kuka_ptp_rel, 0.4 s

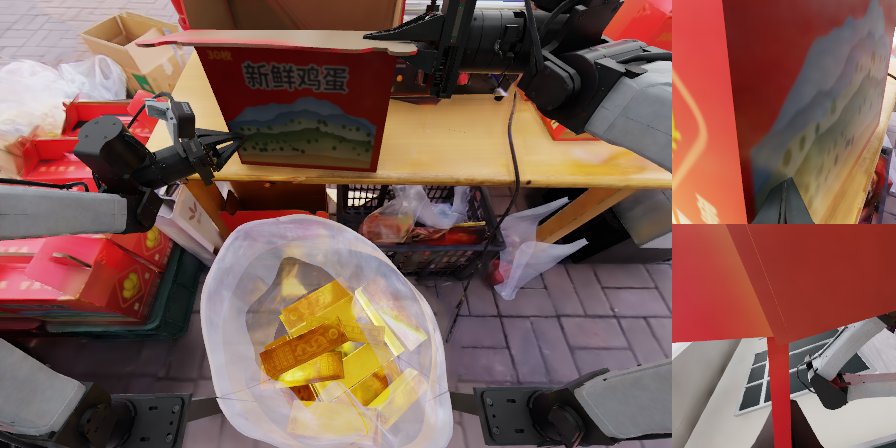R joints 20 99 90 7 -65 108, 382 -52 279, 9 100 -2, -35 2 -94, 3. L joints -6 109 51 59 55 -1, 443 168 81, 50 -87 1, -87 -50 2, 0. Camera 55 -2 444, 49 -1 -87, -2 -100 1

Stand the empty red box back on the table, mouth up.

R: PTP_REL {A1 -0.09, A2 0.19, A3 -0.38, A4 -0.07, A5 -0.12, A6 0.61}
R: GRIP(40.3)
L: PTP_REL {A1 0.00, A2 0.00, A3 0.00, A4 -0.54, A5 0.05, A6 0.00}
